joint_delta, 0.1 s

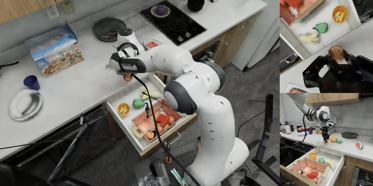R joints 15 28 1 -98 0 127 30, 649 181 267, 2 2 -100, 25 97 2, 43. Camera -86 351 1239, 51 -17 -84, -32 -95 0

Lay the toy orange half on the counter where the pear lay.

R510553496570491469542461
